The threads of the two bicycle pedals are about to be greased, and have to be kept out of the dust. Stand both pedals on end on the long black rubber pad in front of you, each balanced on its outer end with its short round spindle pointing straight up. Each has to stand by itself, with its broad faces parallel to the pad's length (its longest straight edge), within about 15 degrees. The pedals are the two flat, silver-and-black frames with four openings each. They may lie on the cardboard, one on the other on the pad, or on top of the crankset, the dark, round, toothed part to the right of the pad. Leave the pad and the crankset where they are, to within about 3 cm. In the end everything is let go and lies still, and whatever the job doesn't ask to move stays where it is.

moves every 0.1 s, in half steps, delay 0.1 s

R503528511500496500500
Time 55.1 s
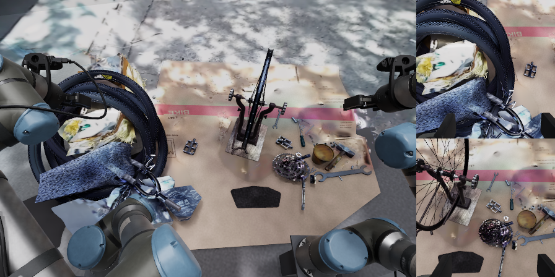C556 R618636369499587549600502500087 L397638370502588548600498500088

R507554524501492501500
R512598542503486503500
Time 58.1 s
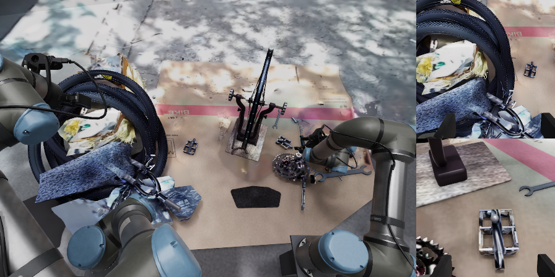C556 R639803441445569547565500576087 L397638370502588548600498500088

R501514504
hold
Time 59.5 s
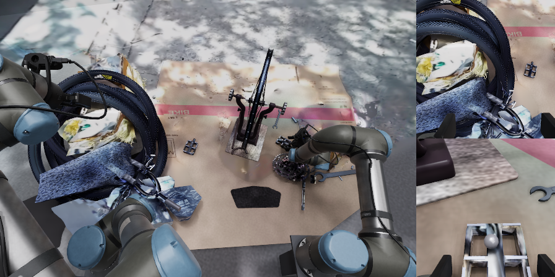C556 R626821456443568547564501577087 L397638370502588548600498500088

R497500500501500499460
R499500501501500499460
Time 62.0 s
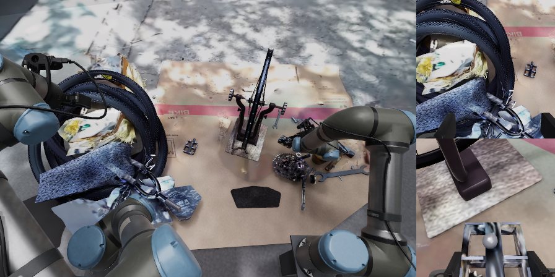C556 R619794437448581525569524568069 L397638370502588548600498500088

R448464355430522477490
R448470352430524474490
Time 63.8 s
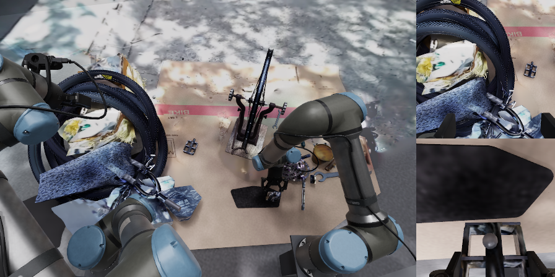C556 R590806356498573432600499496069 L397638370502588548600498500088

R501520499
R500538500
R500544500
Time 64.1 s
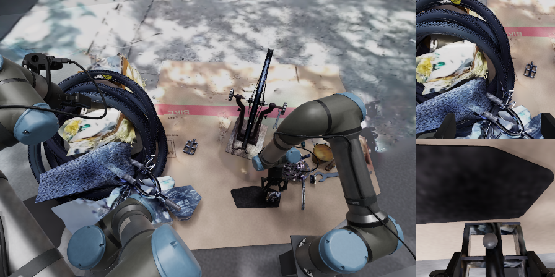C556 R590808356498573431600499496069 L397638370502588548600498500088

R500536500
R501524499
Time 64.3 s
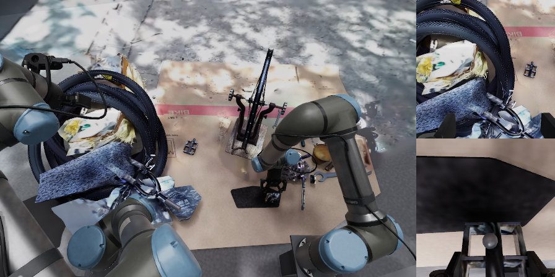C556 R590812356498573431600499496069 L397638370502588548600498500088

R500518500
R500508500
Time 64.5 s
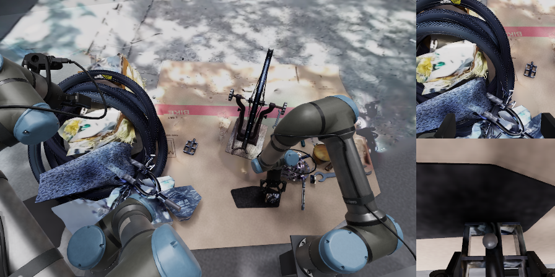C556 R590814356498573431600499496069 L397638370502588548600498500088

hold
hold
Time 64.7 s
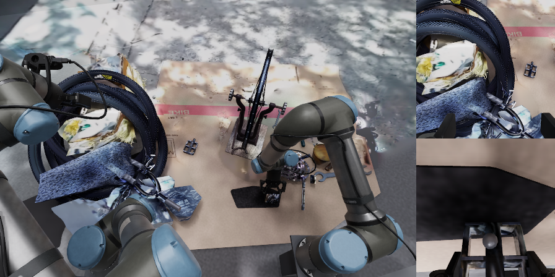C556 R590814356498573431600499496069 L397638370502588548600498500088

hold
R500500500500500500519
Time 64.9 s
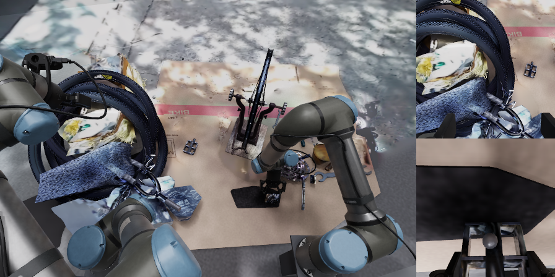C556 R590814356498573431600499496069 L397638370502588548600498500088

R500502500500500500519
R500502500500500500519
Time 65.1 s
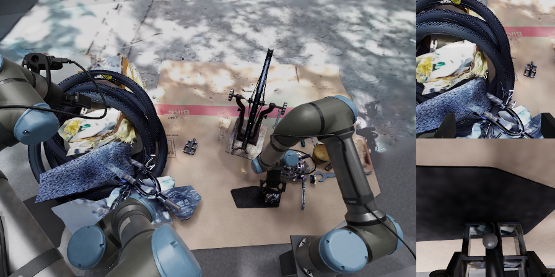C556 R590814356498573431600499496071 L397638370502588548600498500088

R500500500500500500515
R500476508
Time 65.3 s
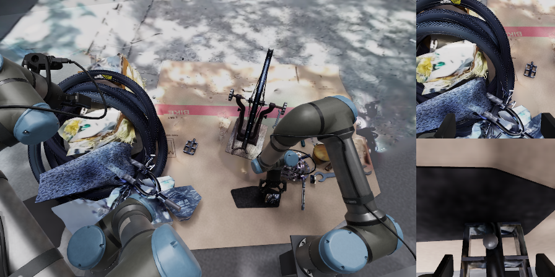C556 R590815356498573431600499496086 L397638370502588548600498500088

R502452518
R512418534
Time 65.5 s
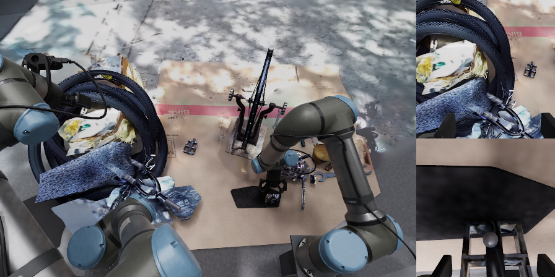C556 R590811357498573431600499496087 L397638370502588548600498500088

R523402539
R546398542
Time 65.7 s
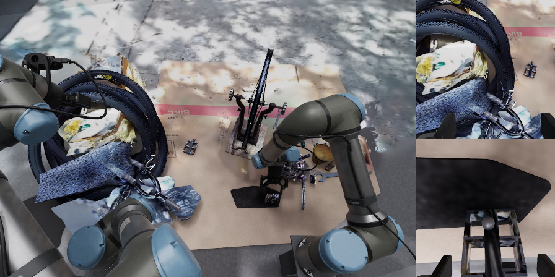C556 R592805359498572431600499496087 L397638370502588548600498500088

R561404537
R566420530
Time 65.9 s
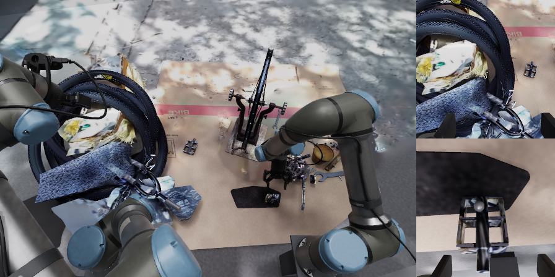C556 R596796363498572431600499496087 L397638370502588548600498500088

R557430527
R541450520
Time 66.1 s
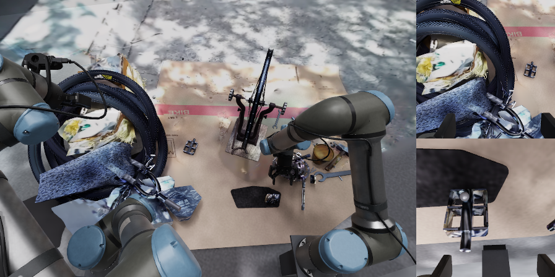C556 R602789365498572431600499496087 L397638370502588548600498500088

R531460516
R516480507
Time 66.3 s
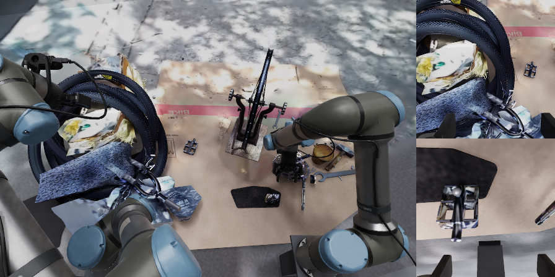C556 R605785367498573431600499496087 L397638370502588548600498500088

R507490504
hold
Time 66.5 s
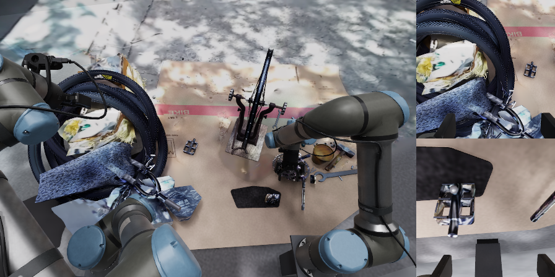C556 R607783368498573431600499496087 L397638370502588548600498500088

hold
L512520514496516510500
L523538528493532519500
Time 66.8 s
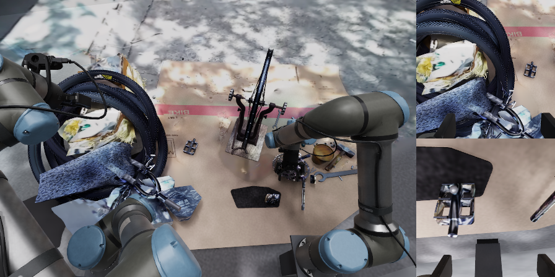C556 R607783368498573431600499496087 L398638371502588548600498499088

L543570550486558531500
L551584560484570537500
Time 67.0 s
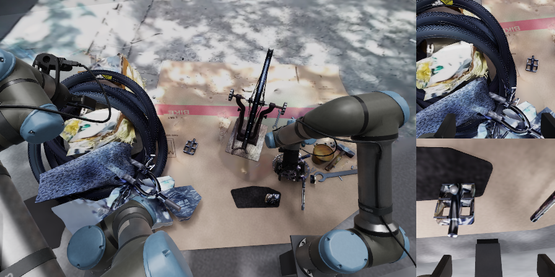C556 R607783368498573431600499496087 L400642374501589546599505487088

L559598571481582540500
L559600571481584537500
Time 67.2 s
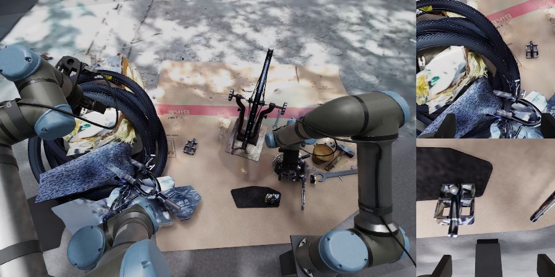C556 R607783368498573431600499496087 L406652381500592539589518458088

L562604574481588529500
L566608575479590522500
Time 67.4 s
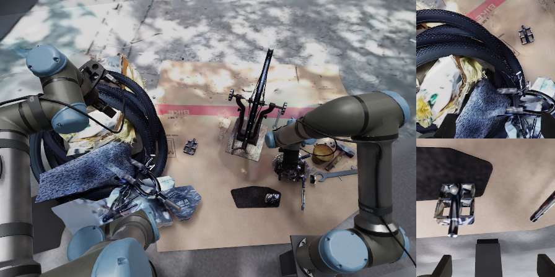C556 R607783368498573431600499496087 L410659386500594535577522440088

L565610574479590519500
L565608574481590517500
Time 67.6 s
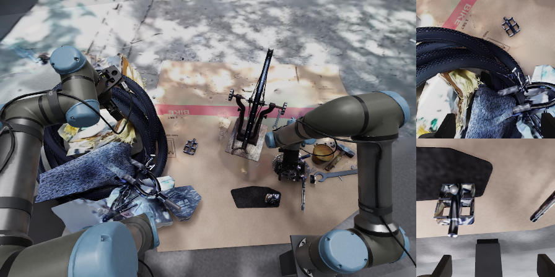C556 R607783368498573431600499496087 L416669392503596528556522420088

L562610571482592516500
L562610571480592514500
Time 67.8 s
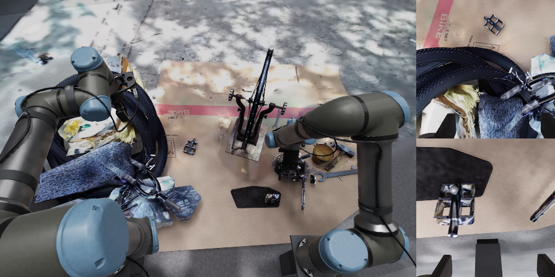C556 R607783368498573431600499496087 L422679399505598521530519406088

L563614570480592514500
L563616570480592514500
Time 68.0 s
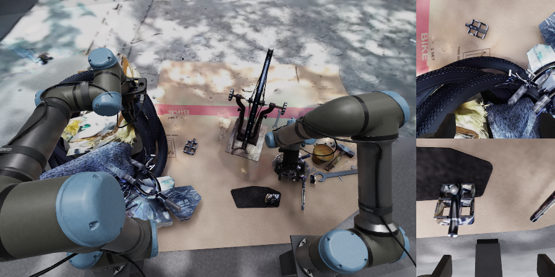C556 R607783368498573431600499496087 L427689405506599514501514401088

L565624571482592513500
L565626571480592512500
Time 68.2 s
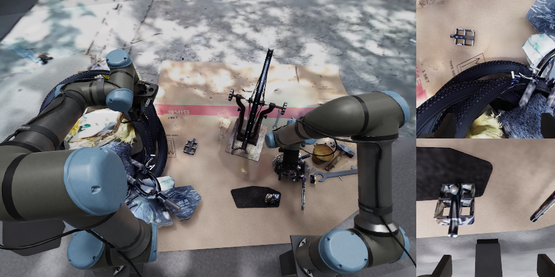C556 R607783368498573431600499496087 L434702413503600504465505407088

L566630570482586510500
L565632568482584507500
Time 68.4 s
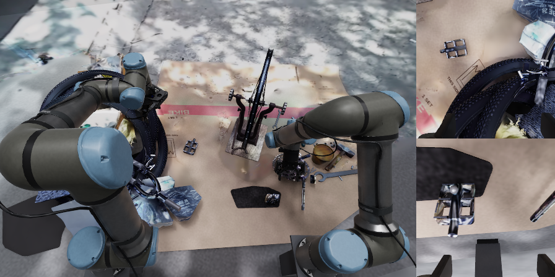C556 R607783368498573431600499496087 L439711418501600500446500416088

L565634565483578506500
L563634567482576505500
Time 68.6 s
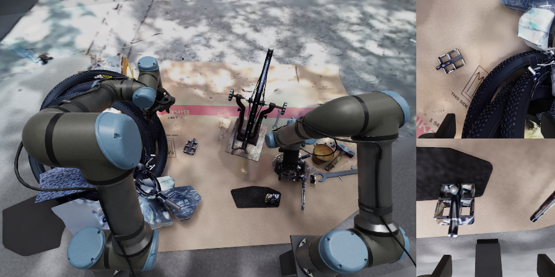C556 R607783368498573431600499496087 L444722424498600494426495433088

L563636564483570503500
L560638561483568503500
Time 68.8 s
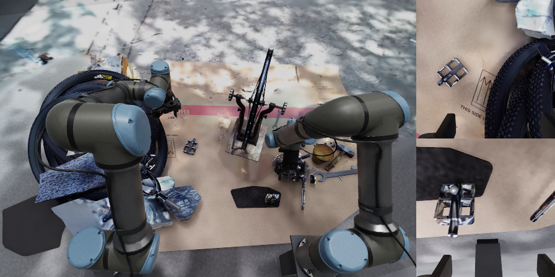C556 R607783368498573431600499496087 L451737432494599488410490457088

L562640557484562502500
L562640557483560500500
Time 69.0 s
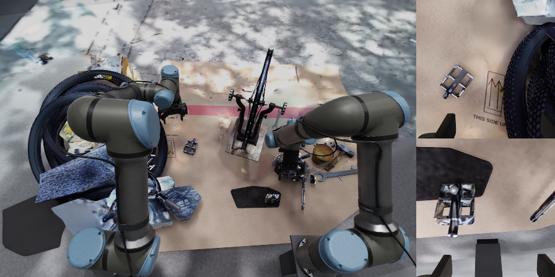C556 R607783368498573431600499496087 L457750437491598485404487476088

L562642554483556497500
L560642553483554497500
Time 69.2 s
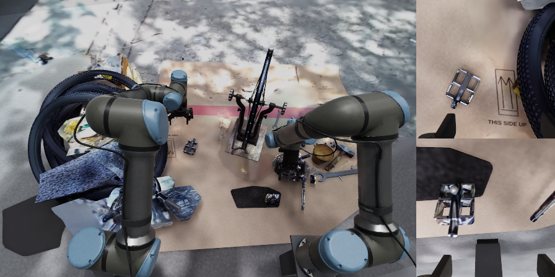C556 R607783368498573431600499496087 L461759441489598483401487490088

L557642550484550496500
L556642549483550495500
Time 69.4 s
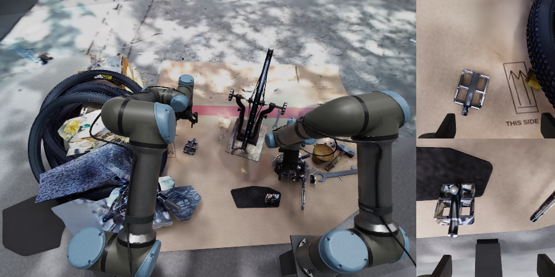C556 R607783368498573431600499496087 L466771446487597480401488507088

L549626542484544493500
L546612536484538493500
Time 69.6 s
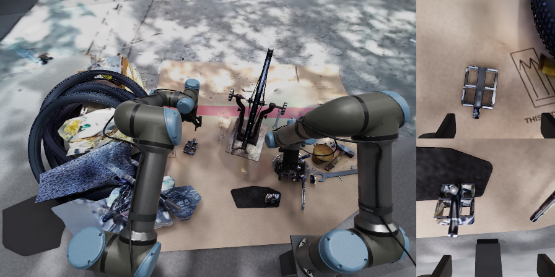C556 R607783368498573431600499496087 L472787452485596476404491526088

L534582525489526495500
L527564518490520496500
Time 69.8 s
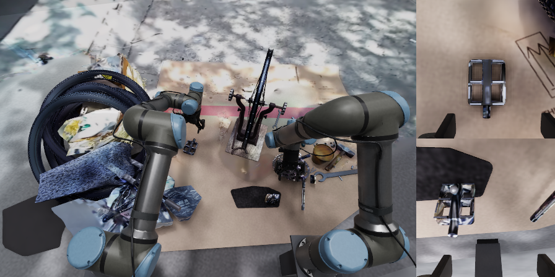C556 R607783368498573431600499496087 L475793454485595475406494534088

L513532507494510497500
L506516503
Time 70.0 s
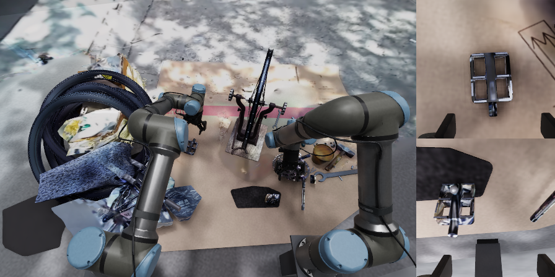C556 R607783368498573431600499496087 L477798455484595473408496539088

hold
hold
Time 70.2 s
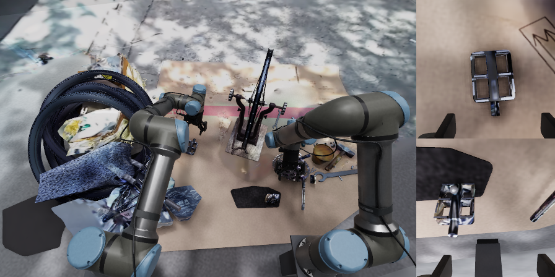C556 R607783368498573431600499496087 L478799456484595472408496540088

hold
L493528485490498504500
L485554469479496507500
L478582454469494512500
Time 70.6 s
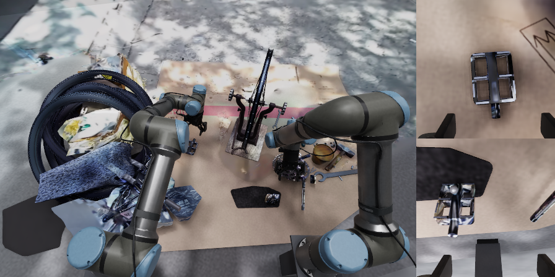C556 R607783368498573431600499496087 L477801454483594469408497539088

L475590448466494512500
L478584457476494510500
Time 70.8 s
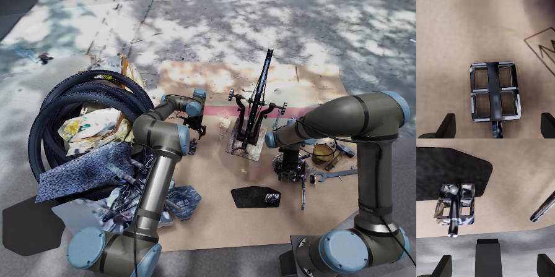C556 R607783368498573431600499496087 L475808450481590460408497538088

L482572469485496507500
L490556482494498503500
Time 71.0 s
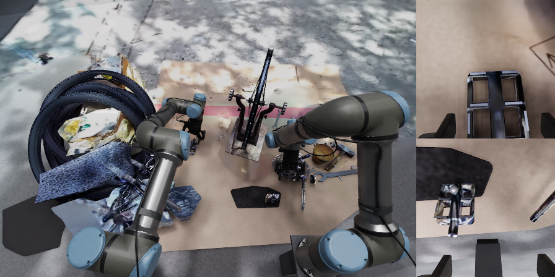C556 R607783368498573431600499496087 L473816446479586453407497537088

L491552486
L496530490500500500493
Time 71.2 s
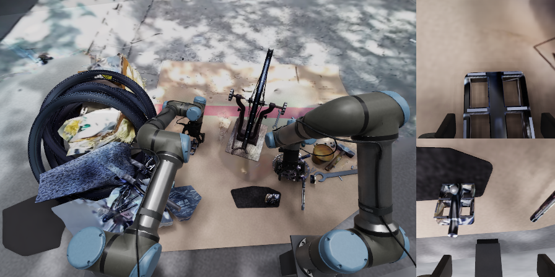C556 R607783368498573431600499496087 L472821445478585451407497536088

L497516494500500500493
L499502499500500500460
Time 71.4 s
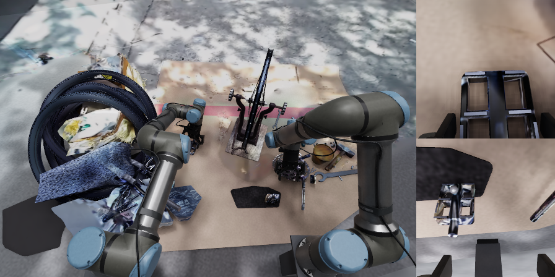C556 R607783368498573431600499496087 L472824444479585451407497536084

L500500500500500500460
L500500500500500500460
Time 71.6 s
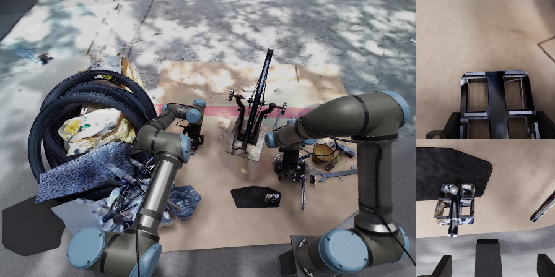C556 R607783368498573431600499496087 L472824444479585451407497536075

L500500500500500500460
L500500500500500500460
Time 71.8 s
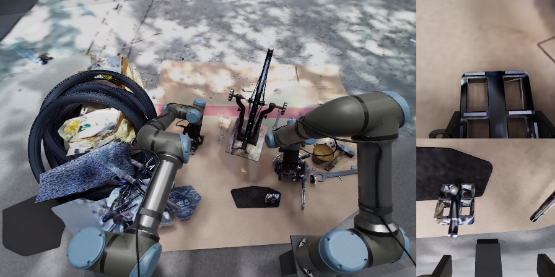C556 R607783368498573431600499496087 L472824444479585451407497536075

L500500500500500500460
L506470494
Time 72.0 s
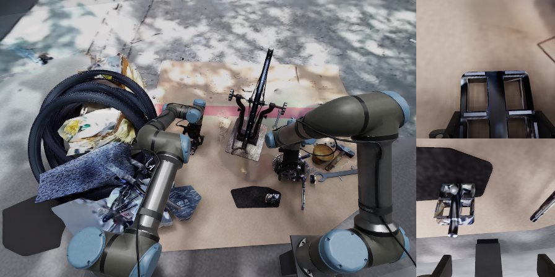C556 R607783368498573431600499496087 L472824444479585451407497536075

L510440487
L518408476503500500490
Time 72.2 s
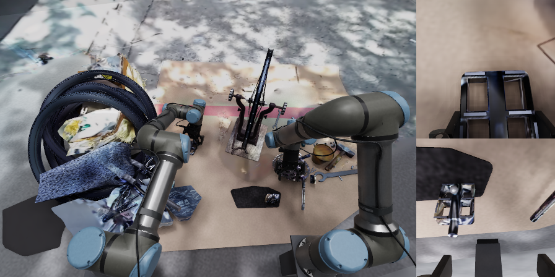C556 R607783368498573431600499496087 L472822443478584451407497536075

L522398471507500501490
L529398450516500501490
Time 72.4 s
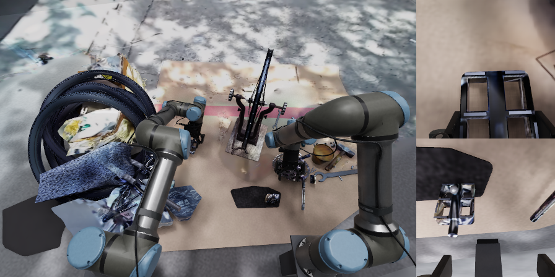C556 R607783368498573431600499496087 L474814440478585451407497536075

L531402436521502501490
L539412405534502502490
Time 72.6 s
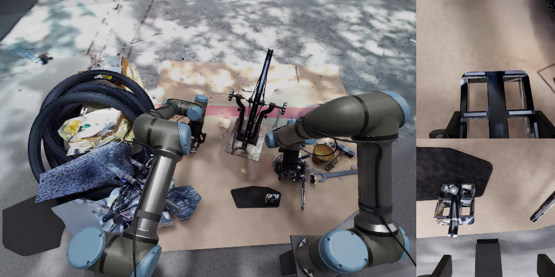C556 R607783368498573431600499496087 L477804434478588457407494536075

L543418389544502503490
L547426370551502502490
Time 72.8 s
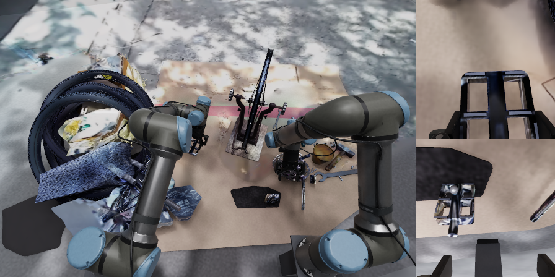C556 R607783368498573431600499496087 L479798427477591465407491536075

L547428370552502500490
L557436372555500498490
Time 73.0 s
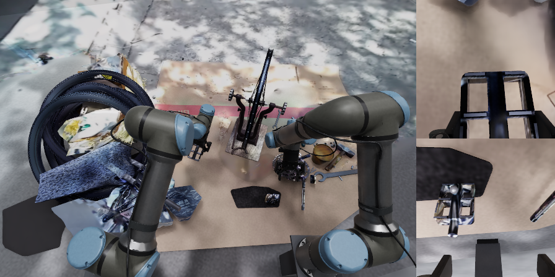C556 R607783368498573431600499496087 L484792415476595480407484535075

L567442373558498498490
L583458383564496495490
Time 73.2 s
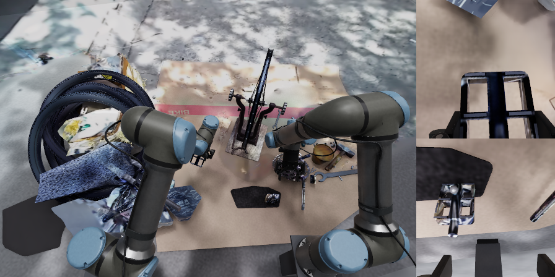C556 R607783368498573431600499496087 L490786400477597501407478530075

L594470388568494493490
L609490405571490487490
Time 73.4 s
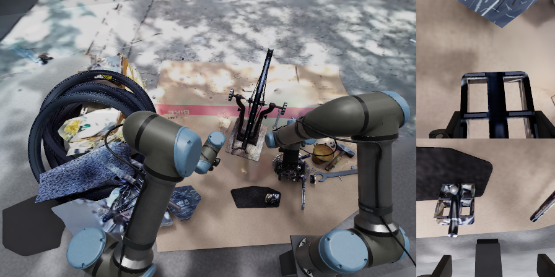C556 R607783368498573431600499496087 L496783393478596516407475526075

L617504416569488486490
L628528434568486482490
